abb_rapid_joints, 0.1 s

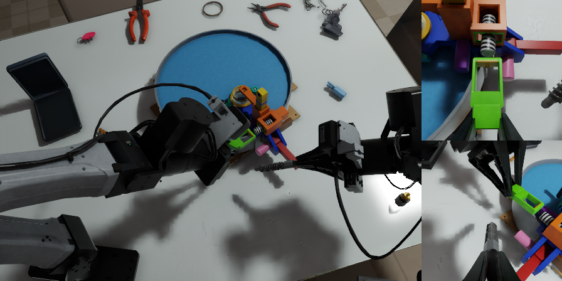R joints 18 72 30 -11 -59 -59, 198 -83 132, 2 91 -42, 99 4 14, 9. L joints -48 72 31 -3 -2 -2, 227 52 101, 50 -52 -69, -72 -70 1, 18. Camera -88 -1 737, 46 12 -88, 13 -99 -7
T_ROB_R: MoveAbsJ [18.3,72.4,29.7,-11.2,-58.9,-58.7], vmax, fine, tool0;
T_ROB_R: g_MoveTo 9.4;
T_ROB_L: MoveAbsJ [-48.4,71.8,30.9,-3.1,-1.6,-1.9], vmax, fine, tool0;
T_ROB_L: g_MoveTo 18.1;

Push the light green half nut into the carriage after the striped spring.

T_ROB_R: g_MoveTo 0.0;
T_ROB_L: MoveAbsJ [-48.3,74.6,32.4,-2.3,-1.3,-1.3], vmax, fine, tool0;
T_ROB_L: g_MoveTo 4.2;
